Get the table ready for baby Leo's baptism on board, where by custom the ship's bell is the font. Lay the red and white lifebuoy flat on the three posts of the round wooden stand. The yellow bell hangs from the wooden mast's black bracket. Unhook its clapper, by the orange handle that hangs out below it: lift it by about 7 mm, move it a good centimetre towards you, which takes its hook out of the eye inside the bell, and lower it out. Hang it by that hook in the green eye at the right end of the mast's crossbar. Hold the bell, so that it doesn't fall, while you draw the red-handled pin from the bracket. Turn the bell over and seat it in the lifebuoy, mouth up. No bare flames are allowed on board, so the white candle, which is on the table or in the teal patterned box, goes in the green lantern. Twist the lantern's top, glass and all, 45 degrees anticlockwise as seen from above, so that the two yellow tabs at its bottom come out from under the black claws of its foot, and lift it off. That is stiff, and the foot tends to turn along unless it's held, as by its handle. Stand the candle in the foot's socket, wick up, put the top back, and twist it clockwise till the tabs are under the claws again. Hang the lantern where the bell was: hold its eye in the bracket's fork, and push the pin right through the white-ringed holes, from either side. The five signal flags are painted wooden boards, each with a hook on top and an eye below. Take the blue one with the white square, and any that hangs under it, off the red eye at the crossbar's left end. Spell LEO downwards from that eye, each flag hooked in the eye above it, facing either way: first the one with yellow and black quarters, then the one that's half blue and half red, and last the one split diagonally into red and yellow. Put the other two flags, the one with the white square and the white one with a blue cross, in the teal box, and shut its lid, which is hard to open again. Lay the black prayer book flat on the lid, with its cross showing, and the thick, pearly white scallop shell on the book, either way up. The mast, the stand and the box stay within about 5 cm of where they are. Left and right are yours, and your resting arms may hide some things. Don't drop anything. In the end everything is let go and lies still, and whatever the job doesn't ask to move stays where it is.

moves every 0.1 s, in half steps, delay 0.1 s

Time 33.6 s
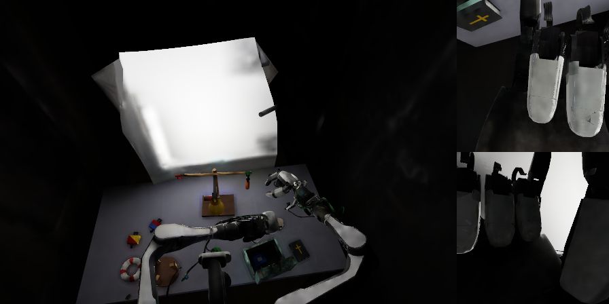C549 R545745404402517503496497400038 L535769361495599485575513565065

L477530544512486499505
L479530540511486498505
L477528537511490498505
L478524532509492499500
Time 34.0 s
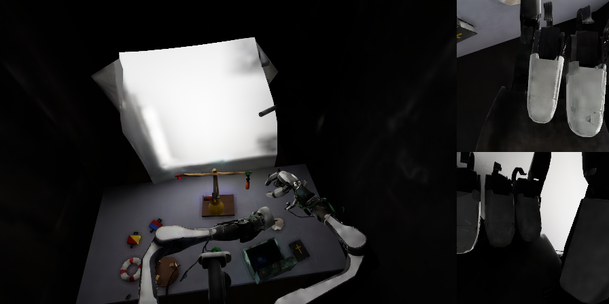C549 R545745404402517503496497400038 L532774369498600493568506573066

L484518523506494498500
L486514519504494499500
L487512516504494499500
L487510516504494499500
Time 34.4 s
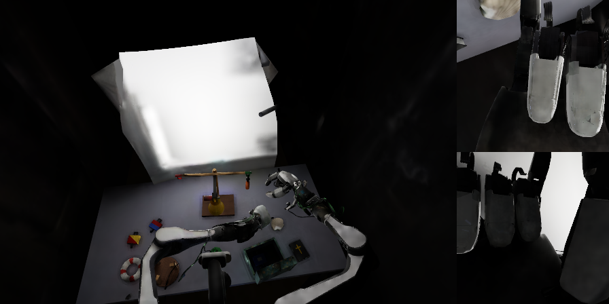C549 R545745404402517503496497400038 L529778373500600497565503576067

L487510516
L487510513503496501500
L487508513504494499500
L489508512
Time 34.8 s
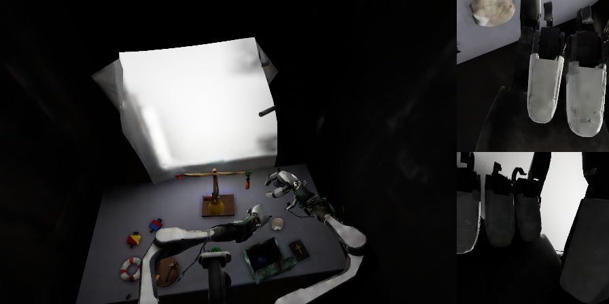C549 R545745404402517503496497400038 L528779375501600499563500578067

L491506508
L492502506
L495500503
L497500502
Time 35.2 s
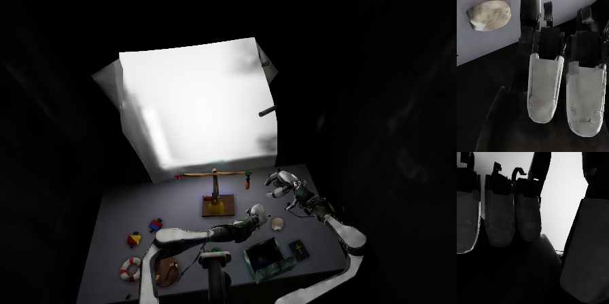C549 R545745404402517503496497400038 L527780376500600500562500578067

L497500502
hold
L497500502
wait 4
L502502506
L501502512
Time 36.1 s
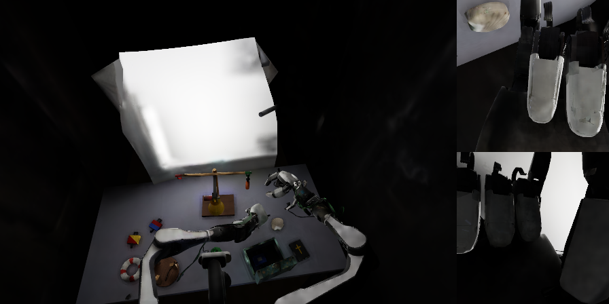C549 R545745404402517503496497400038 L526780376500600500562500579067

L501502516
L503502515
L506502508
L507504507
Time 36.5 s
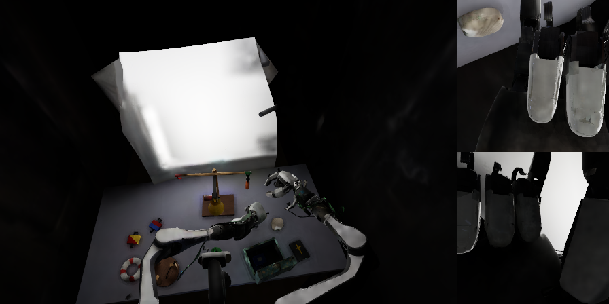C549 R545745404402517503496497400038 L526781380500600500561500579067

L506506508
L504508509
L502508511
L503508508
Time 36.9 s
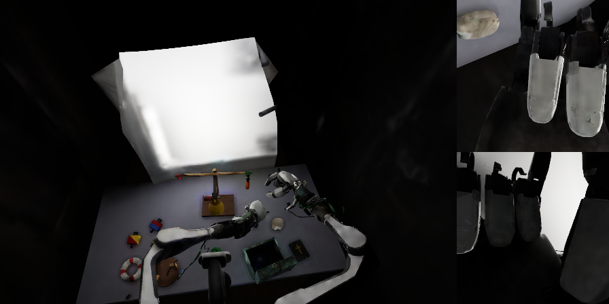C549 R545745404402517503496497400038 L526781382500600501561499579067

L504510502
L504514499
L505512497
L503514498
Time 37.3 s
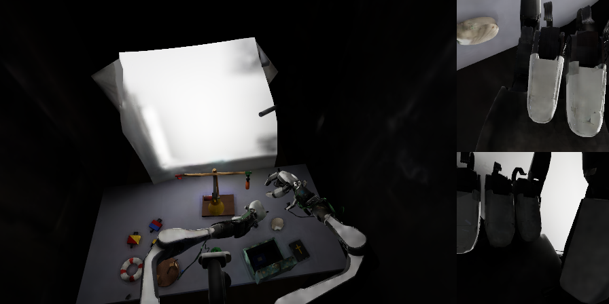C549 R545745404402517503496497400038 L526783383500600500561500579067

L506514498
L503512498
L505510497
L505510497
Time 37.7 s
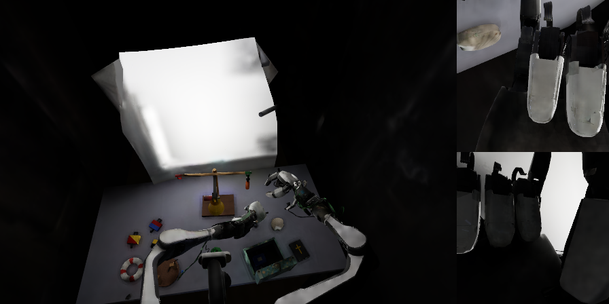C549 R545745404402517503496497400038 L526786383500600500561500579067

L505510497
L505510497
L503508498
L504508499
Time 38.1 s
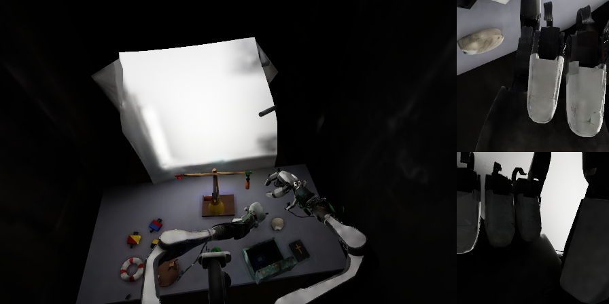C549 R545745404402517503496497400038 L526787383500600500561500579067

L504508499
L500500500
L500500500
hold
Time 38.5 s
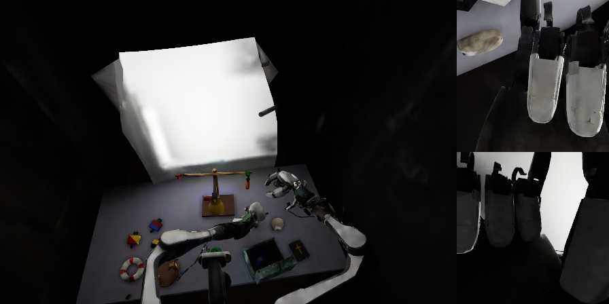C549 R545745404402517503496497400038 L526788383500600500561499579067

hold
L502500499500500500465
L502500499500500500465
L502500499500500500475
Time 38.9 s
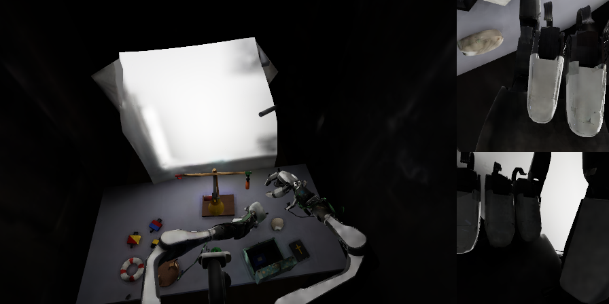C549 R545745404402517503496497400038 L526788383500600500561499579062

L500500500500500500486
L500500500500500500486
L500500500500500500486
L500486500
L499470503
L499464503
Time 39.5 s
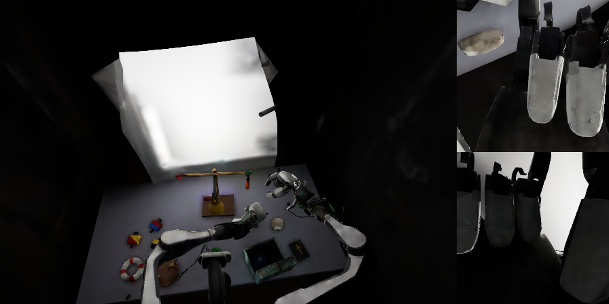C549 R545745404402517503496497400038 L526787382500600500562500579053

L501460504
L501472504
L499488503
L498496501
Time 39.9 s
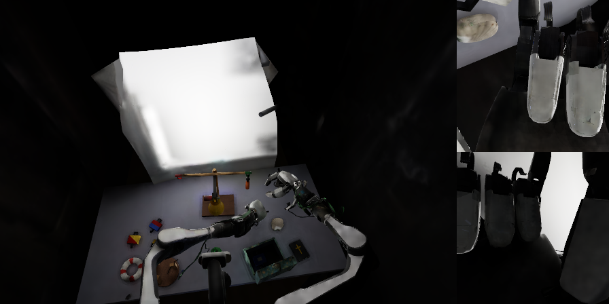C549 R545745404402517503496497400038 L526782383500600500562500579053

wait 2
L515488483498502501490
L531478463498506504490
L547456440495512503490
L561442421492516506490
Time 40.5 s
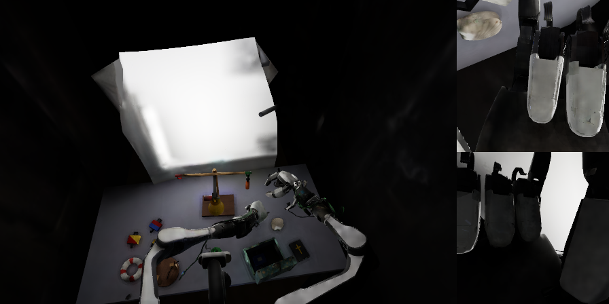C549 R545745404402517503496497400038 L527780379497600499562503578053

L556434410490516507490
L546434407488518508490
L528452409488518511490
L517468417489516512490
